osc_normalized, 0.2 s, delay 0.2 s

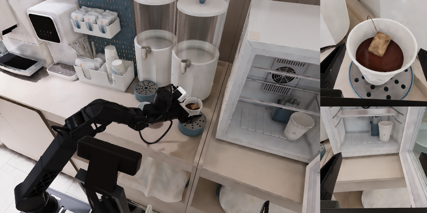R 129 -361 249, 99 -11 1, -11 -99 0, 101. L 489 -66 118, 74 -60 -29, -63 -78 0, 94. Camera -83 -147 722, 64 24 -73, 35 -94 -1

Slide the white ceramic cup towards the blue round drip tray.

[0.136, 0.121, 0.000, 0.000, 0.005, 0.144, -1.00, -0.069, 0.060, 0.027, 0.000, 0.000, 0.000, -0.86]
